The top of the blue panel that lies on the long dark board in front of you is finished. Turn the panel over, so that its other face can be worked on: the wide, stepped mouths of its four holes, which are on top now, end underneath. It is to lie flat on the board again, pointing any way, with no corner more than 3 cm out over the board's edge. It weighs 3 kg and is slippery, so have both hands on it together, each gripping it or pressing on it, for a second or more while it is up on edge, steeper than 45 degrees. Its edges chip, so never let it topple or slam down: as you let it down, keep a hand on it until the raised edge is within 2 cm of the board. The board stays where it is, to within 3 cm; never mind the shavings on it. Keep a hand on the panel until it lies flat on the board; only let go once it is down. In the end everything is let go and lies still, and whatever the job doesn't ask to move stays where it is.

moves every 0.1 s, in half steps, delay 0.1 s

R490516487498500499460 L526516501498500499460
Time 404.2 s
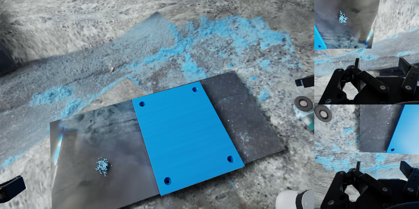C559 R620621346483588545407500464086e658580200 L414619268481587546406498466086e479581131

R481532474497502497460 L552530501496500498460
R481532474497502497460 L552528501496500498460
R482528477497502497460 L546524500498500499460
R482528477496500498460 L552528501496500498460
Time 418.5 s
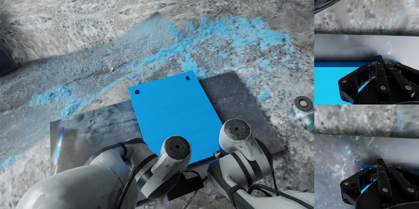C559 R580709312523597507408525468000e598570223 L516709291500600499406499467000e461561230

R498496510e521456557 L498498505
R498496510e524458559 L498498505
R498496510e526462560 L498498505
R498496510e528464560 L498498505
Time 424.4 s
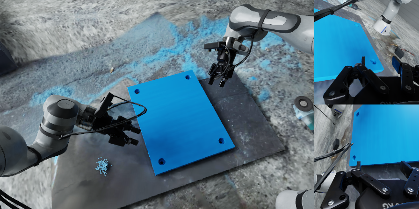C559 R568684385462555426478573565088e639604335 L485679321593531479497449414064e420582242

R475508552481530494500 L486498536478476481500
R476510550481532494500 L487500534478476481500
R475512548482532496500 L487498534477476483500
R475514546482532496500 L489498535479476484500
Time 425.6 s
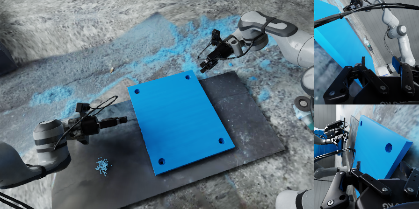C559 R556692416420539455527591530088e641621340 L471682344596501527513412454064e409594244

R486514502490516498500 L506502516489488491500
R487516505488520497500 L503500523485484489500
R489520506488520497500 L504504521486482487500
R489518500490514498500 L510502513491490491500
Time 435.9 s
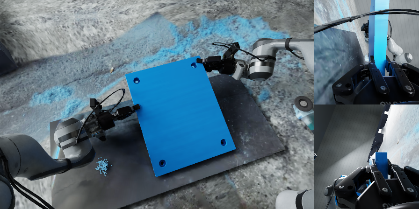C559 R550673414401487510490596526026e666606331 L483684358590497543510404473026e413597249

R500466496493500497490 L501466503493498497490
R496460509500500500490 L498460514501498498490
R493458521505502502490 L494454528507498499490
R490456537509502504490 L490454543511498500490
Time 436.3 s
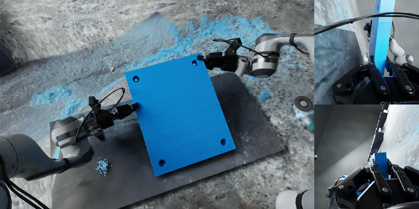C559 R549665414401488509491596528027e666602329 L482680359590498543511404473027e414595249

R488460543507502503490 L488456547509498500490
R485466548505502502490 L488460552507500499490
R485470548505502502490 L487464553507500499490
R485470550505502502490 L487464553507500499490
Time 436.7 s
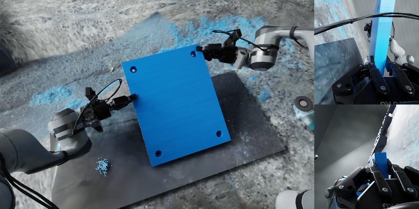C559 R547658421401485508489593534027e663603331 L479674368590497542513407466027e415597250

R485470550505500502490 L487464553507500499490
R485468550505500502490 L486462553507500499490
R485468550507500503490 L487462553507500499490
R485470550507502503490 L487462553507500499490
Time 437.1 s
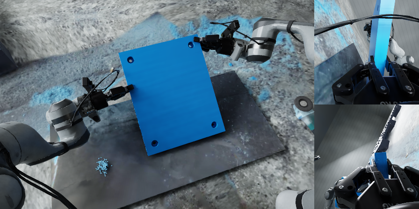C559 R544652430402482507487591540027e659606333 L476670377591496542515409460027e416602254

R485470550505502502490 L487464555507500499490
R485468550505502502490 L485464554509500500490
R484466552507502503490 L485462554509498500490
R484466552507502503490 L485462554508498501490
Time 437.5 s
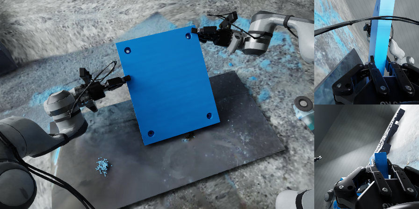C559 R541646438402480506485587546027e653611336 L472666387591495542516413454026e418607257

R486468553507502503490 L487462555506500501490
R486462546507500503490 L487460553509500500490
R488458543509500504490 L487456549513500501490
R493452521513502506490 L493452530514500502490
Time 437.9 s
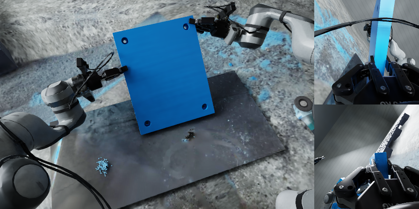C559 R538638446403476503482582554026e648614338 L469660397591494541519418446026e421613261

R500450504513502506490 L498450514514500502490
R510448478515502506490 L507450490516500503490
R514446463516502507490 L513450475520498504490
R517448451518502508490 L515450465520498504490
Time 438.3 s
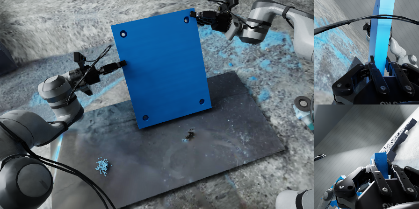C559 R540629441404472500478575563026e649612337 L470654395592494539522425437026e421611260

R517452451519504506490 L515454465521498503490
R514464464513504506490 L511464474515498500490
R512468462515502506490e539476482 L512466473516498503490
R515466456516502507490e539478480 L513464466518498504490
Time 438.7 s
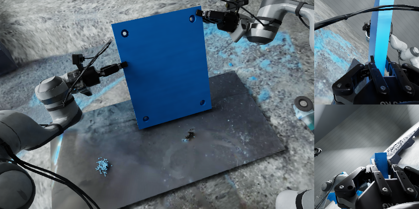C559 R543621432405468497476566571026e658603332 L472649388592492538524435428026e418601255

R519462447519502506490 L515462461520498504490
R519464443520502504490 L515466461520498504490
R518468445520502504490 L515468461520498504490
R518472445519502506490 L515470461520496504490
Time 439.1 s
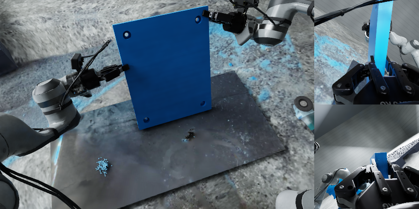C559 R547613419407464492473553580026e666597327 L475643379593491537526447420026e417593249

R519474443519502506490 L516474459520496504490
R519478443519504506490 L516476459520498504490
R519480443519504506490 L517476457520498504490e512458473
R520484441521502507490 L517480457522498505490e515458472
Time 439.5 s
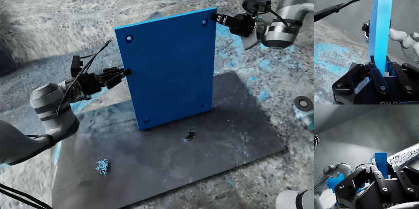C559 R551607406409461487470540587026e672591320 L478639370593489535529460413026e417585243

R520486439521502507490 L518480455521498507490
R520488441520502504490 L518482455519498506490
R520492441518504504490 L518486455519498506490
R522496440520504504490e531486465 L518486453520498504490
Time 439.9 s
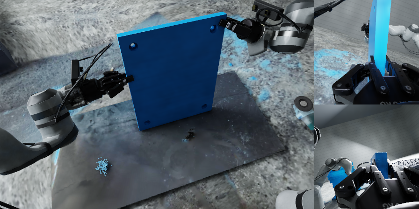C559 R556603392411459481468525591026e678587313 L481636361593489534530474408026e420578238

R521498442520504504490e532492466 L518488455520498504490
R521500442520502504490 L518490453521498507490
R521504442520502504490 L520492454521498507490
R523506442520504504490 L520494454519498506490
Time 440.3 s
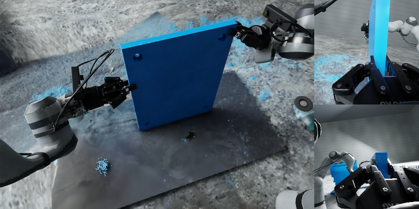C559 R560600378413457474467510594026e684584305 L484634351594489532531490406026e422572232

R523508442520504504490 L520494454520498504490
R523510442520504504490 L520496454522498505490
R522510446520504504490 L519496456521498507490
R523512449520504504490 L519496456519498506490
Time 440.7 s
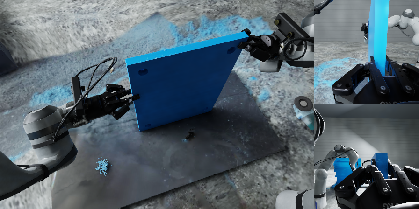C559 R565600363416457468467496594026e688581297 L488634341594488530531505405026e425567227

R523514447522504505490 L520498454521498507490
R523516449520506504490 L520498459519498506490
R522518451520506504490 L520500459519498506490
R524520450520506504490 L521502457519498506490
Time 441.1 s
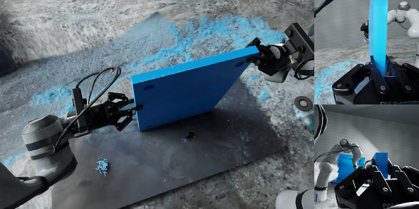C559 R570602348418458461467479592026e692579289 L491635330595489529531521407026e430562222

R522520455520504504490 L520502461520498504490
R522524455522506505490 L520504461520500504490
R522526455522506505490 L521506461522500505490
R522526460520506504490 L521506463519498506490e532484486
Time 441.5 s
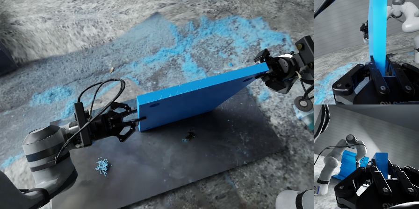C559 R573604336420460456468467589027e695579282 L494637322596488527529534411026e434559219

R522528460520506504490 L520508465518498508490e537484486
R522530460521506507490 L521510463519498506490
R521530463519506506490 L518510469518498504490
R520532465520506504490 L518512469518498504490
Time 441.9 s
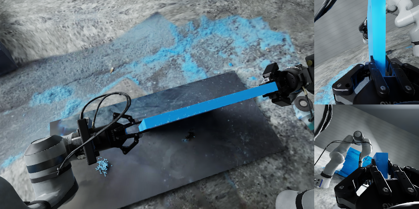C559 R578610323422462451470453583027e698579274 L497640313596489525527548417026e440557216

R521534463522506505490 L518514469519498506490
R520534465522506505490 L518514469519498506490
R519534467520506504490 L516514470519498506490
R519536467522506505490 L516516470519498506490
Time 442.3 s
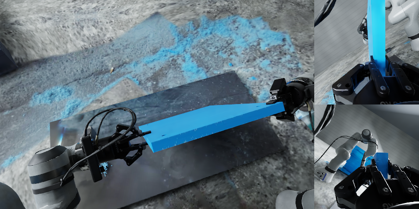C559 R582616312423466446473441576027e700581267 L500645305597491524525560424026e442556215

R516534468521506507490 L515514472519498506490
R516536468519504506490 L516514470519500506490
R517538466521504507490 L516516470522500505490
R516534468521504507490 L514516469520500504490
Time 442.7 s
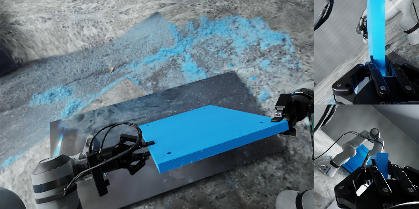C559 R585624303424470443476431569027e702582263 L502649299597492524522569431026e443556215

R515534467520504509490 L514516469520500504490
R515536465520504509490 L514516469522502505490
R513528475516502507490 L510510476518502504490
R512526477516502507490 L512510479515502500490
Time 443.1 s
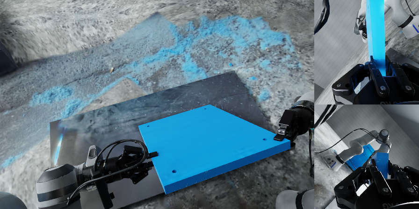C559 R588632294424474440478423560027e703583258 L504655292597494523519578440027e442556215

R513532475518502508490 L512514477517500501490
R513540475517502510490 L510520478521500503490
R509540484517504510490 L506518485519502502490
R501540507517504510490e504506537 L499520508519502502490
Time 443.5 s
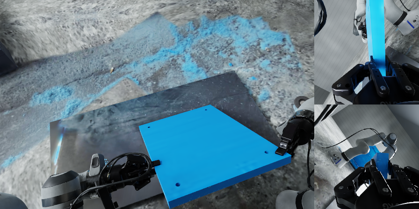C559 R590640287426479437481416551028e703584258 L506661288597495522516584448027e437558218

R495544522517502510490e505510557 L492522523521502503490
R488542536516502509490 L486522537519500502490e457530533
R485538544514502508490 L483518543516500503490
R489536545514502508490 L485516544514500502490
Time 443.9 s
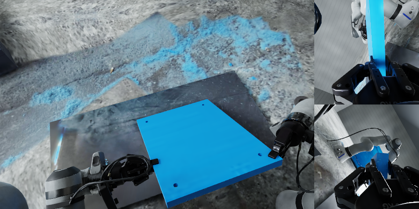C559 R588650291426482435484411542028e704587268 L503667294598496522513590458027e428564224

R490536543514502508490 L488516543514502502490
R488536543515502506490 L484518541514500502490
R485536544513502506490 L483518543514500502490
R487536545512502507490 L483516543514500502490
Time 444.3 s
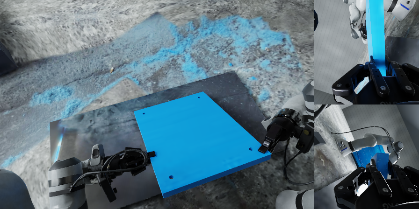C559 R586659298427486433487407533028e706594280 L500674303598496521511593466027e421572231

R487538545512502507490 L485518544514500504490
R488538543514502508490 L484518541514500502490
R488536538512502507490 L486516537514500502490
R492522527508502506490 L491508525511500500490
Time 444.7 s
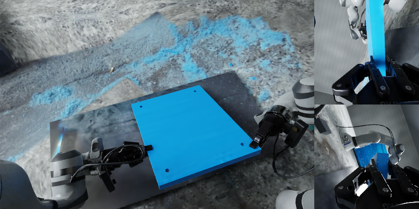C559 R583667305427489432490404526028e706599288 L498679310598497520509596473027e418577235

R496520520507502505490 L492504518510500502490
R497520516508502506490 L495506515510500502490
R496526518510502507490 L493510516512500503490
R495520517508502506490 L494506515509500500490
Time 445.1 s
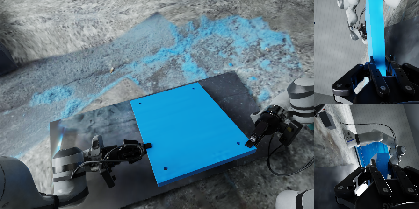C559 R583671306427491432491403523028e706602292 L497682312598498520507597477027e416580238

R496512514507502505490 L494500508508500501490
R499510508505502504490 L498498505506500501490
R499512508505502504490 L498500505508500501490
R499514508507502503490 L498502505508500501490
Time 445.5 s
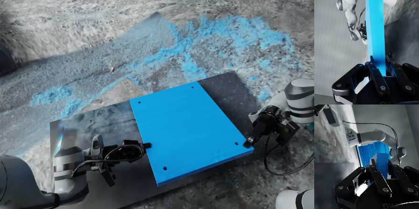C559 R583674306427492432492402520028e706604294 L497684312598498520506598479027e415582239

R499514508507502503490 L497502507508500501490
R499508508505502504490 L498498505506500501490
R498504510 L498494505
R498500510 L497490507
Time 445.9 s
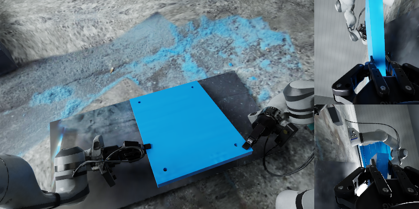C559 R583676306427493432493402518028e706605294 L497686312598499519505598482027e414584240

R498498510 L497490507
R498496510 L498490505
R498496510 L498490505
R499498508 L498490505
R499498508 L498490505
R499498508 L498490505
R499498506 L498490504
R500498504 L499492502
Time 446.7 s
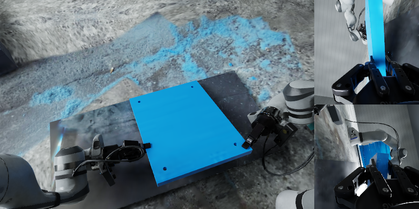C559 R582676307427492432494402518028e706606294 L496685313598499519505598482027e414584240

R500498504 L498492499
R500498504 L498492499
R500498504 L500492500
L500492500
L500492500
L498492499
L499492497
L499494497
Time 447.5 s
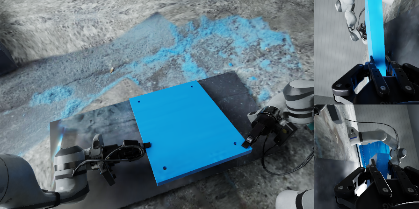C559 R582675307427492432495402517028e706606295 L496685313598499520505598482027e414584240

L499494497
R500500500493500497490 L499494497493500495525
R500500500485500494490 L497494497485500494525
R500502500482500492490 L485494495482500492525
R501504498483500495490 L475504491485498495519
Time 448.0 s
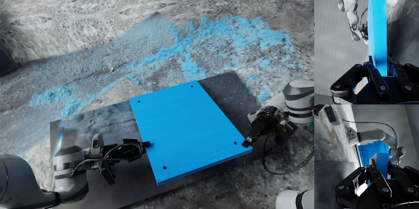C559 R583675308427490433492403523026e706606295 L496683313598496520509597476041e414584239

R498508495493500495475 L462510488490500498510
R497514488500500496475 L461514485493500501500
R494526478510500493475 L474520495498500514500
R492534474514500493490 L488526503502500529500
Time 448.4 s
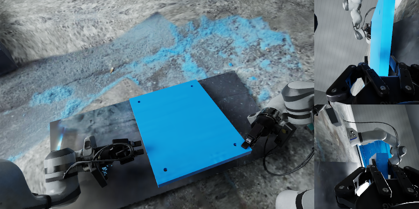C559 R583680306427495432490402518026e705606296 L487684313598500521505597475052e415580236

R493538475516500494490 L508520501504500537500
R496538479516500494490 L518512495504500537500
R498536484516500494490 L526516492504498535500
R499534487516500494490 L530520496504496535500
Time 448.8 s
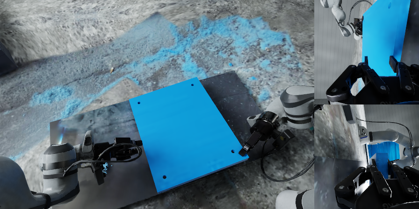C559 R582688303427506432487401505026e705604295 L489685313596521520483597481052e424572233

R500526491511500496490 L540528503504496535500
R500524491509500495490 L542530503504496535500
R499518493506500496490 L540530504504498530500
R499516493503500497490 L534532502503496528500
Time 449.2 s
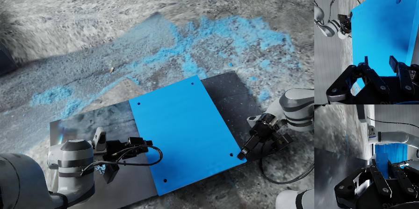C559 R583693302428515432485401494026e704603295 L499688315588541523461591486052e434565231

R498508495501504494530 L520534500500496515500
R498508495501508492530 L512532499498498505500
R493506495504512486529 L499530497
R490500493505516485520 L494532499
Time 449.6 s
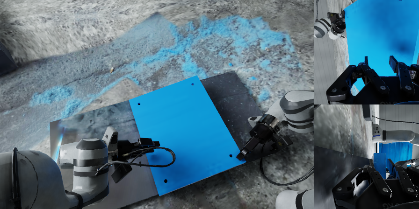C559 R583695302426520436480402492046e704599293 L502692316586546524456589487052e438565232

R488500493505518483510 L495526496
R489504491508520482500 L496524494
R490510493508518482500 L496524494
R493518497510518483500 L498526495
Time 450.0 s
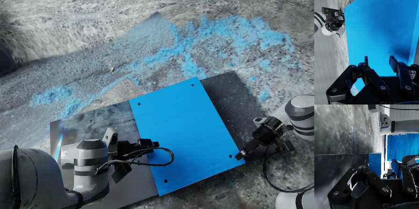C559 R581696302422534447468406488056e703593287 L502694315586546524456589487052e436567234

R495518498509516484500 L497524497
R495516498508516486500 L497522497
R495512498505514489500 L496520494
R496512498504512491500 L496518494
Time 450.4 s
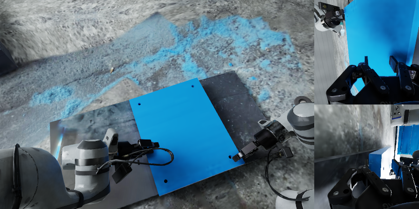C559 R580700302421544458458411485056e702588283 L502696316586546524456589487052e435568235

R503508499502506495500 L498518495
R506502501 L498516495
R511500500 L498516495
R513500501 L496514494
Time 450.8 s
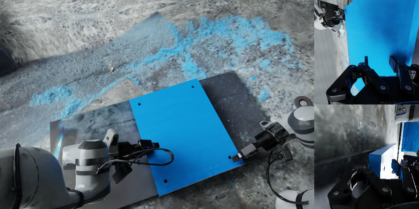C559 R581701303421547460456412484056e701587282 L502696316586546524456589487052e434568236

R513502501 L496514494
R511502500 L496514494
R510500502 L496514494
R510500502 L496514494
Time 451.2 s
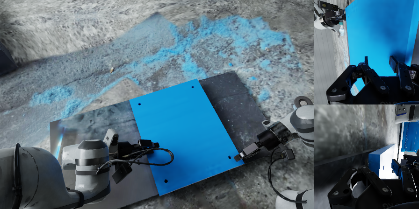C559 R584701303421547460456412484056e701586280 L502697316585546525456589487051e434568236

R512500503 L498512495
R510500502 L498512495
R510500502 L498510495
R510500502 L498510495
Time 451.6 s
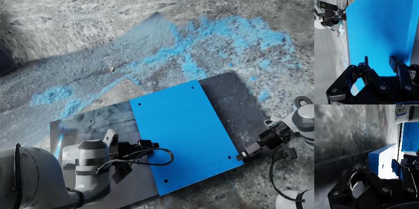C559 R586701304421547460456412484056e701585278 L502697316585546524456589486051e434568236

R512500503 L498510495
R514500504 L498510495
R517502505 L500500496
R521504507 L500490496
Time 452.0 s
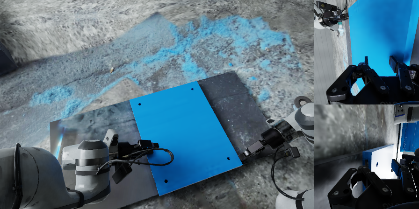C559 R588699305421546460457411485056e701583274 L502697315585547524456589486051e436567234

R525486507499502497507 L492470492499500502506
R525470507499502497507 L487450494500500500506
R524442504500504496530 L474426491500500500534
R521424503500504496525 L465416485498500499530
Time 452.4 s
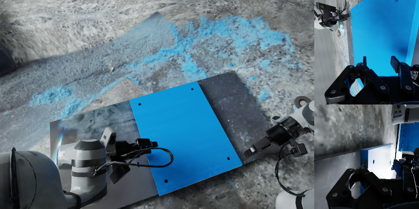C559 R592692307420545460457411484066e700581264 L499689315585547524455588486060e440562228

R515412500498504495522 L464408482498500499527
R510412502497502497512 L470408484500500500518
R500450504 L484448491500500500510
R498492504 L496484494
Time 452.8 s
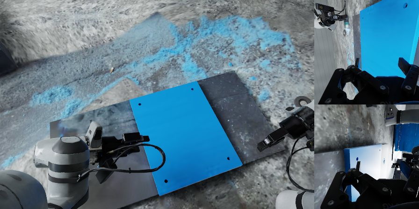C559 R595674306421546460456412484088e697578247 L492672312584548525454588486087e449555216

R497514503 L503506499
R498512504
R500508504 L501494503
R500508504
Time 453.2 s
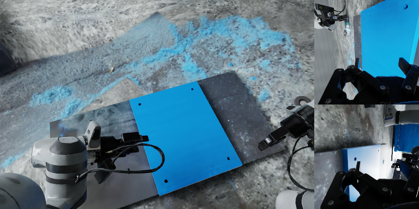C559 R595675306421546459456412485088e698578246 L492673312585547524455588486087e450555215

R500508504
R498508504
R498508504
R499508502
R499508502
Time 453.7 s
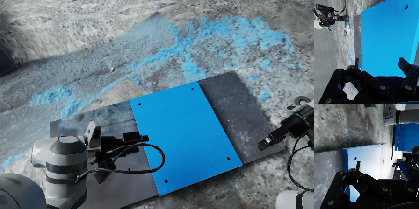C559 R595675307421546460456412485088e698578246 L493673312585547524455588485087e450555215

R499508502
R499508502
R499508502
R499504502
hold
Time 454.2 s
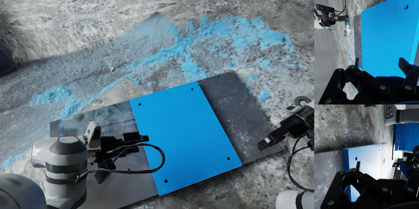C559 R595676307421547460455412485088e698578246 L493673312585547524455588485087e450555215

hold
hold
hold
hold
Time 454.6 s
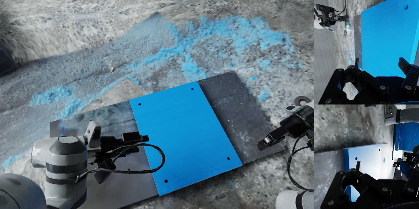C559 R595676307421547460455412485088e698578246 L493673312585547524455588485087e450555215

hold
hold
hold
hold
